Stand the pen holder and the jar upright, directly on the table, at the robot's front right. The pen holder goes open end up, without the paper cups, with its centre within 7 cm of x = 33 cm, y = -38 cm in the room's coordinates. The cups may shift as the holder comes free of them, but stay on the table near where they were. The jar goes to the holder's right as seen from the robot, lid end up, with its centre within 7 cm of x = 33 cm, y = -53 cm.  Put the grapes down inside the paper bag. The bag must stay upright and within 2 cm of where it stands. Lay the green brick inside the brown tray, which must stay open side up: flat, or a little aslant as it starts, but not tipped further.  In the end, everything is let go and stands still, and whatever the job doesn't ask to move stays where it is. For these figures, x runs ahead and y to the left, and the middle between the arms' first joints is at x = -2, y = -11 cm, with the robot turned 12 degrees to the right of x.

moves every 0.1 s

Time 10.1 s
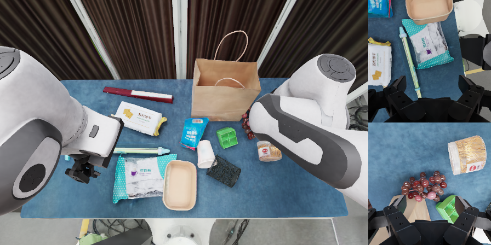C566 R569657322499599515475514404078e559536212 L449623281499600497477497403085e424534168

R498508507
R498507506
R498507506
R498507505
R498506504
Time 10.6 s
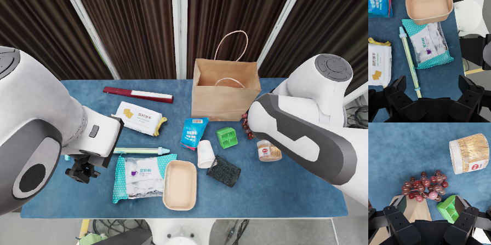C566 R569658324499599515474514404078e559537214 L449623281499600497477497403085e424534168

R499504503
hold
hold
R501497499
R500497498
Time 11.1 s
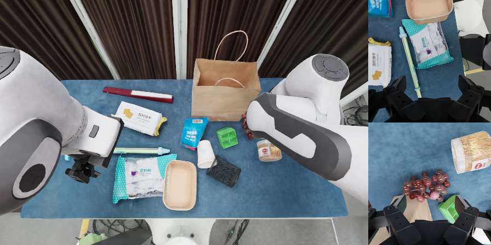C566 R569659325499599515474514404078e559537215 L449623281499600497477497403085e424534168

R500498498
R500498498
R500498498
R500498498
R500498498
R500498498
R500498498
R500498498
R500498498
R500498498
R500498497
R500499497
R500499497
R500500497
R500501497
R500501497
R500501497
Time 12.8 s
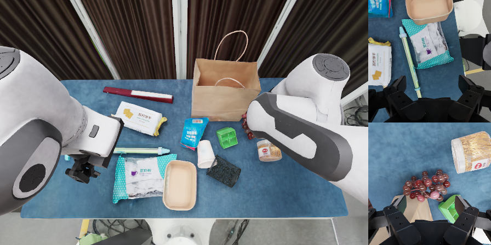C566 R569659325499599515474514404078e559537215 L449623281499600497477497403085e424534168

R500500498
hold
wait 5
R500505501
R499509502
R498519504501500499500
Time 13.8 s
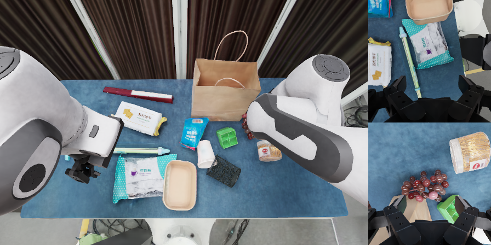C566 R568659324499599514474513404078e559537215 L449623281499600497477497403085e424534168

R497528507501500498500
R497533511
R498537514
R500536515
R502533515
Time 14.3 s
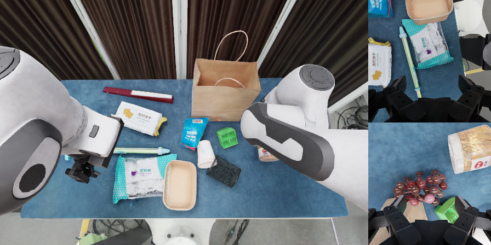C566 R567666323500599514474513404078e559539218 L449623281499600497477497403085e424534168

R503528515
R503524516
R502520517
R502519517
R502518517
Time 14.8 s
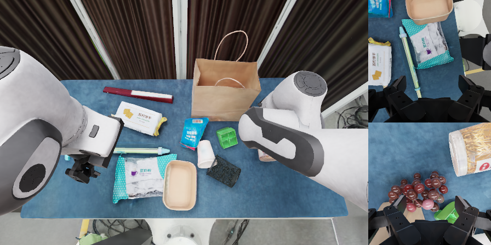C566 R567672323500599513474513404078e560541221 L449623281499600497477497403085e424534168

R502519517
R503519517
R503519518
R503517517
R502514517
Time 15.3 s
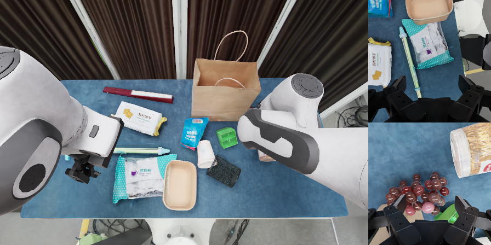C566 R567675323500599513474513404078e560543223 L449623281499600497477497403085e424534168

R502512516
R502511516
R502511516
R502511515
R502511513
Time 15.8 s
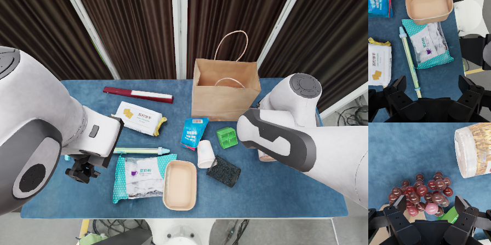C566 R567676326500599515474514404078e560544225 L449623281499600497477497403085e424534168

R501509510
R501505506500500499460
R501501502500500499460
R500497500500500499460
R500495498500500500460
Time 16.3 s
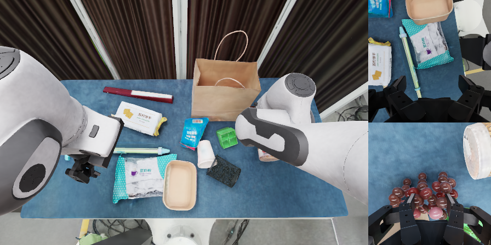C566 R568679328501599515474515405047e560546228 L449623281499600497477497403085e424534168

R500496497500500500460
R500497496500500500460
R500497496500500500460
R500497496
R500497496
R500497496
R500497496
R500497496
R500497496
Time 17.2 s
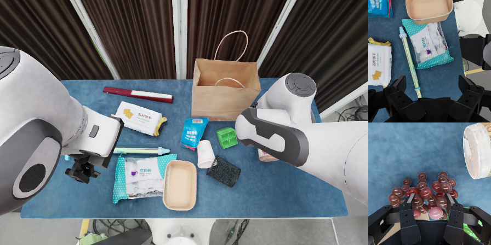C566 R568678328501599515474515405047e560546227 L449623281499600497477497403085e424534168

R500498496
R500499498
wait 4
R502499501
R503497500
R508492499
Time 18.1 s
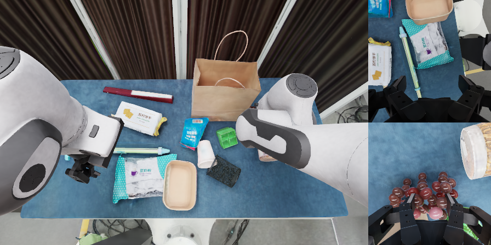C566 R568678327501599515474515405047e560545226 L449623281499600497477497403085e424534168

R512486499
R517478497500501501490
R521472494499502501490
R519464491498505502490
R516459489497508502490
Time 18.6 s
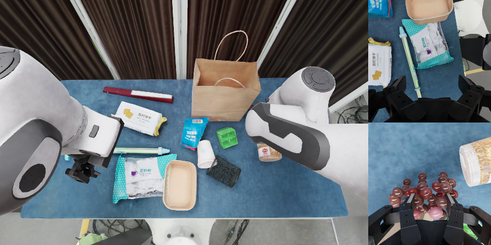C566 R575669327503599516470516406047e561542222 L449623281499600497477497403085e424534168

R509453487497514504490
R502449487496520505490
R497446487496524506490
R495444487496526506490
R492443491496527507490
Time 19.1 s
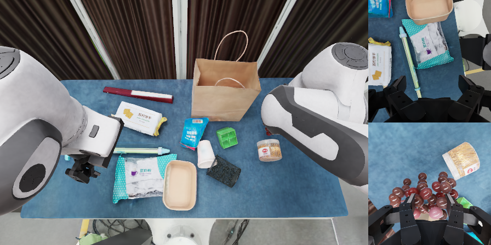C566 R578650322504599511446511416047e559535211 L449623281499600497477497403085e424534168

R490444494496528507490
R486445499496528507490
R483446502496527507490
R478447506496527507490
R475448509496527508490
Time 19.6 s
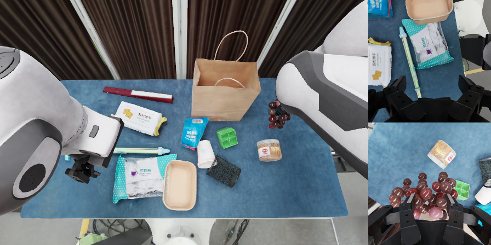C566 R575630320502600506420506441047e558532202 L449623281499600497477497403085e424534168

R473449512496527508490
R472449513496527508490
R472453518496526507490
R471457521496526507490
R470466529496525508490
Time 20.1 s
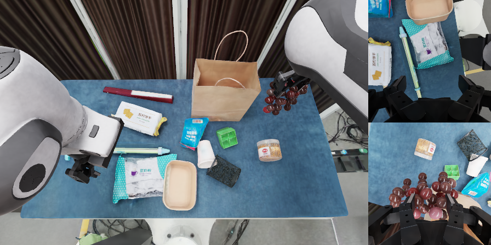C566 R568611322499600503404500472047e556532202 L449623281499600497477497403085e424534168

R469475536496524508490
R469486546495522508490
R469493553495522507490
R467498556495520507490
R465500556495519507490
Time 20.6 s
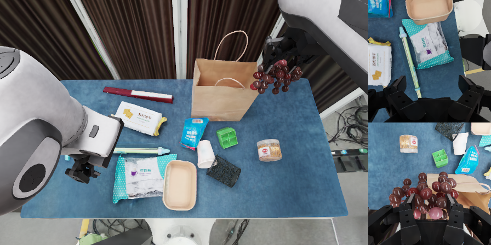C566 R560603332496600502400496500047e556535211 L449623281499600497477497403085e424534168

R461502550496515507490
R458503545496512506490
R458504536497507505490
R458505529498504505490
R462506523498501505490
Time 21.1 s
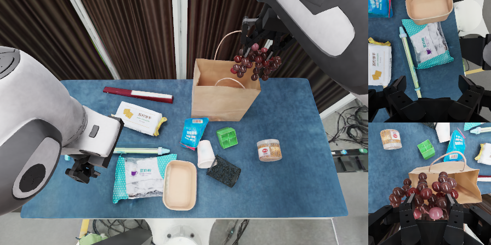C566 R547603345494600500401494516047e553543224 L449623281499600497477497403085e424534168

R466506518498500505490
R471505515498500505490
R474505514498500504490
R477505513499499504490
R478506512499499504490
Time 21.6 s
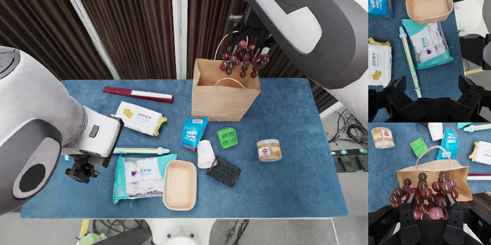C566 R541604347493600500402493516047e551546228 L449623281499600497477497403085e424534168

R482506511498499504490
R483506510498500504490
R483506511498500504490
R482506511499499504490
R480506511499499504490
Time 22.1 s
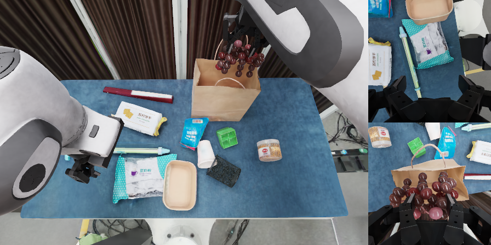C566 R538604348493600500402493516047e550547229 L449623281499600497477497403085e424534168

R482506509499499504490
R485505509499499504490
R488505509499500504490
R489505509499500504490
R489505509499500504490
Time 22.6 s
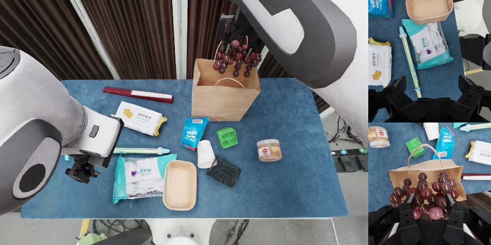C566 R536605348493600500402493516047e550548229 L449623281499600497477497403085e424534168

R489505509499499504490
R491504508499499504490
R493501507
R497497505
R499494502
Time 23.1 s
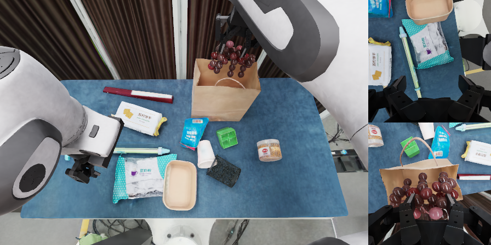C566 R533607351489599499402490516047e550551232 L449623281499600497477497403085e424534168

R501494500
R501496498
R502499498
R502501497
R502501497
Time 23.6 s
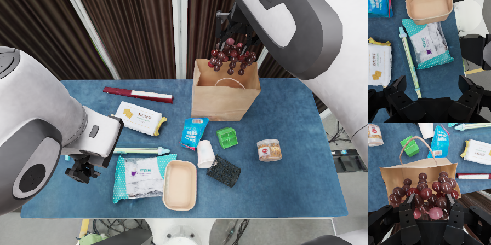C566 R533605351489599499402489516047e550551233 L449623281499600497477497403085e424534168

R501501497
R500501497
R500501497
R500501497
R500500497
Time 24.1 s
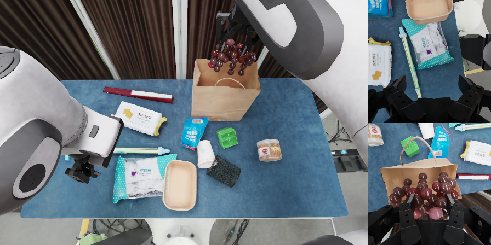C566 R534606351489599499402489516047e550551233 L449623281499600497477497403085e424534168

R500499498
R500498498
R500498499
R500498499
hold
hold
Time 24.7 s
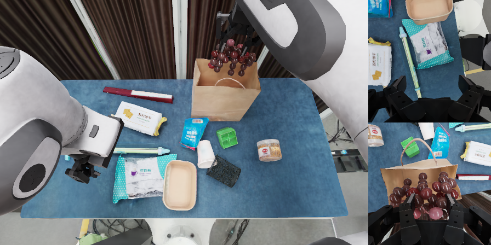C566 R534606351489599499402489516047e550550232 L449623281499600497477497403085e424534168

hold
hold
hold
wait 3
R500502502
R501505502500501500490
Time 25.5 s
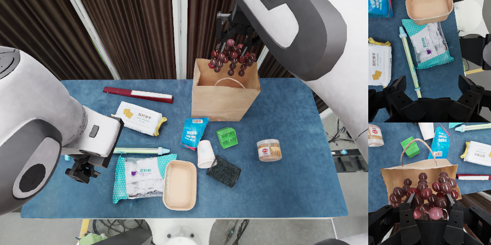C566 R534606351489599499402489516047e550550232 L449623281499600497477497403085e424534168

R501514502500502500490
R501522502
R501534502
R501541500
R501546499
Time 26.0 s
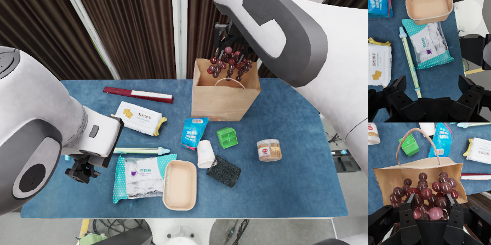C566 R534616351489599500402489517047e550550232 L449623281499600497477497403085e424534168

R501547499
R501547499
R500546500
R500546501
R500547502e492509508
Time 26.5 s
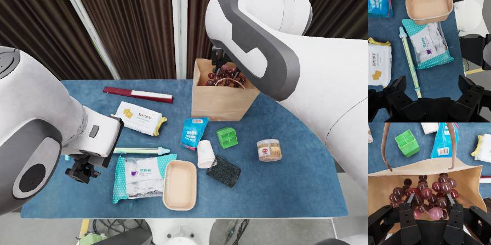C566 R534633350489599499402489518047e550550232 L449623281499600497477497403085e424534168

R499549503e491512511
R500551505
R499549506
R498547507
R498541507
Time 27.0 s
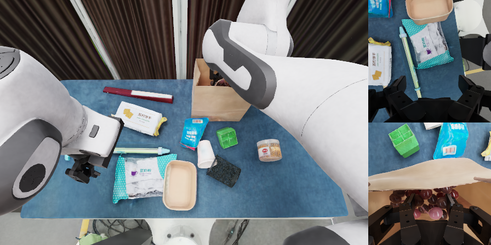C566 R534649349488599499402488518047e549553235 L449623281499600497477497403085e424534168

R498536507
R498530507
R498525508
R498521508
R498519508
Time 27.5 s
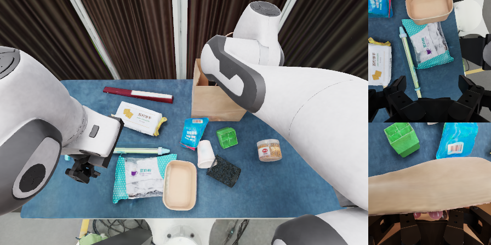C566 R535658349488599499402489518047e548555237 L449623281499600497477497403085e424534168

R498517508
R497517507
R497516507
R497516507
R497516508
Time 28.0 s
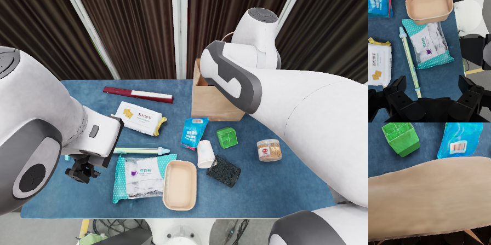C566 R535662349488599499402489519047e548557238 L449623281499600497477497403085e424534168

R497516508
R497513508
R497510508
R497508508
R497507508
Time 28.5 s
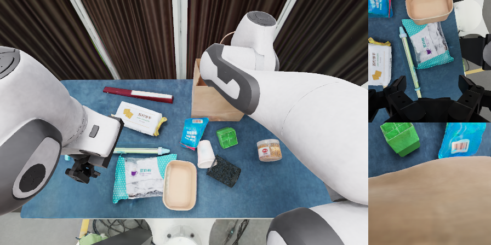C566 R535664349488599499402489518047e548558239 L449623281499600497477497403085e424534168

R497507508
R497507508
R497506507500499499530
R498504507500500499530
R499502507500500499530
R500500505500500499523
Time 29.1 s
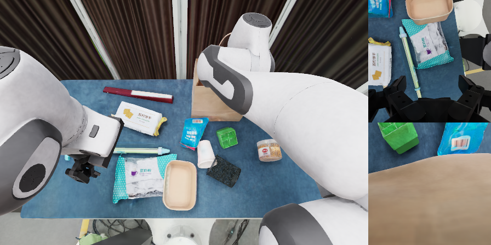C566 R534666351489599499402489517071e547559240 L449623281499600497477497403085e424534168

R501499502500500500511
R501499499
R501499497
R501499497
R501499497
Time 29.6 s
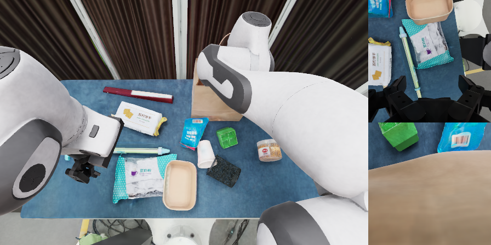C566 R534666352489599500402490517076e547560240 L449623281499600497477497403085e424534168

R501499497
R501499497
R501499497
R501499498
R501499498
R500499498
R500499498
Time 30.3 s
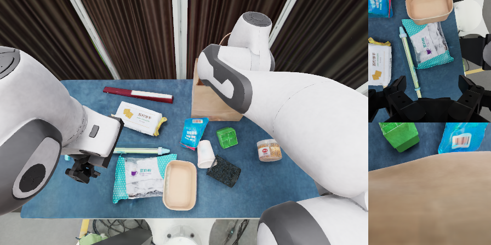C566 R534666351489599499402490517076e547560240 L449623281499600497477497403085e424534168

R499499498
R499499498
R499499498
R499499498
R499499498
R499499498
R499499498
R500499498
R500499498
R501499499
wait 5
R500494500
R500487500
R500470500
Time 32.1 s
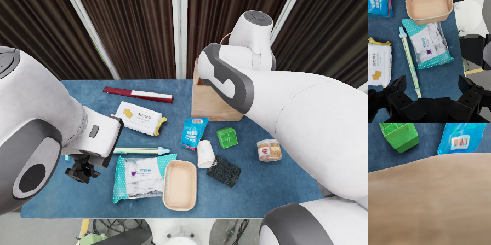C566 R534664351489599499402489517076e547558239 L449623281499600497477497403085e424534168

R500454500
R500437500
R501425502
R503424500499500498500
R505428499499499498500
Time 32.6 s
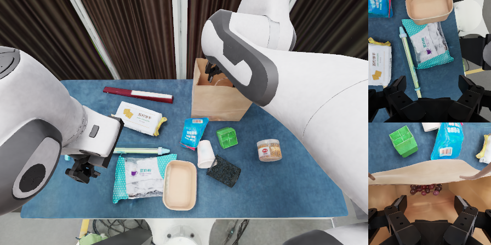C566 R533640349487599499402487515076e548551233 L449623281499600497477497403085e424534168

R509443491498495497500
R512458484496492496500
R516473474495487494508
R519483467494483493508
R518492463494481493508
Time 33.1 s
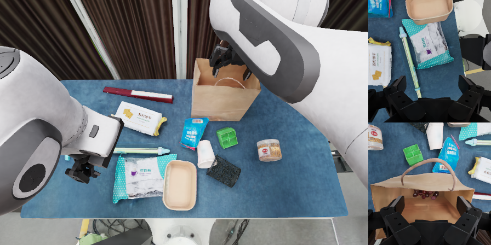C566 R535624340488599491401489502084e549546227 L449623281499600497477497403085e424534168

R516497458493480494500
R512506456493480494500
R508512456493480494500
R504519457493480493500
R502524457493480493500
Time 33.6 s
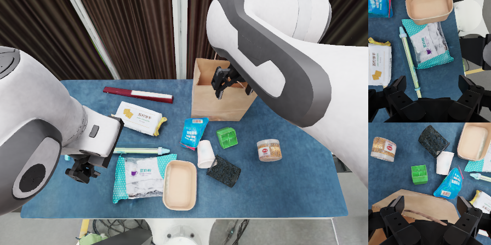C566 R536626326494598481403490479085e549541221 L449623281499600497477497403085e424534168

R501526458494479493500
R501526459494479493500
R501528462495479494500
R501529466496479494500
R502533471496479494500
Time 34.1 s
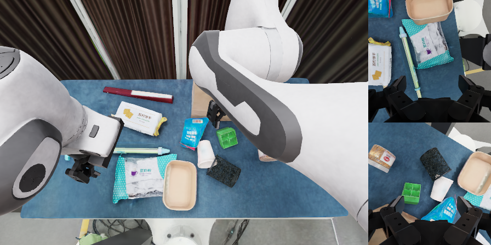C566 R533636310503595469411488455085e548538216 L449623281499600497477497403085e424534168

R503537475496479494500
R503539478497479494500
R502541480497479494500
R502541482497479494500
R501540484497479494500
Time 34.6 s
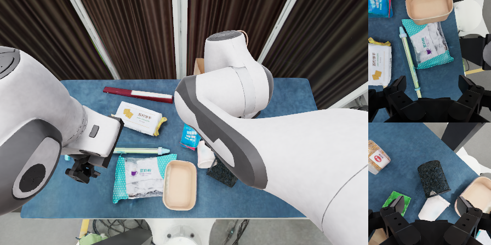C566 R532651296516591463427485433085e546538216 L449623281499600497477497403085e424534168

R501537488497480495500
R501535492498482495500
R502531497498485496500
R502529500499487496500
R502525504500489496500
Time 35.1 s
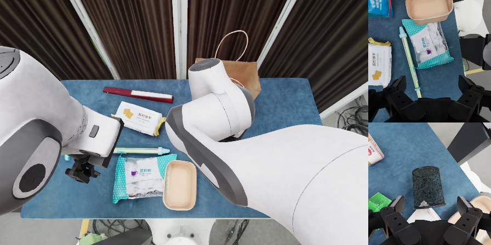C566 R531661288524589461441482421085e544539216 L449623281499600497477497403085e424534168

R502522506500491496500
R501519508501492496500
R501518509501493496500
R502515511502495497500
R502515511502495497500
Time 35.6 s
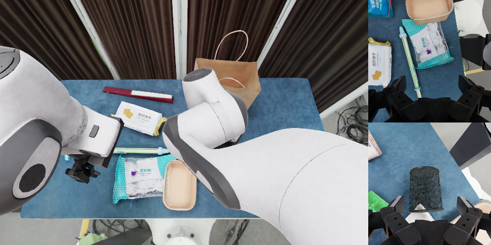C566 R531665286528588460446480418085e543539217 L449623281499600497477497403085e424534168

R502515511502494497500
R502516510502494497500
R501517509502494496500
R501515510502495497500
R501512512502496497500
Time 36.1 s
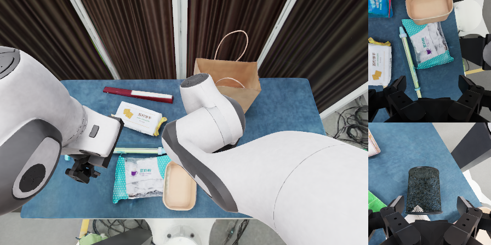C566 R531667284530587461450479416085e543540218 L449623281499600497477497403085e424534168

R501510514502497497500
R502509515503497497500
R502509515503497497500
R502509515503498497500
R501508513502499497500
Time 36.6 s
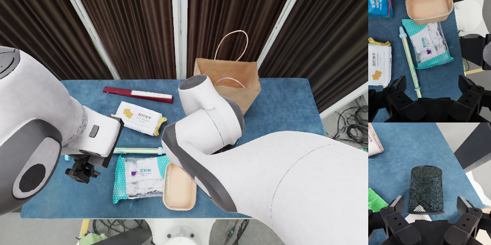C566 R531668285531587463452481415085e543540218 L449623281499600497477497403085e424534168

R500506510
R500503508
R500501506
R500499503
R500498500
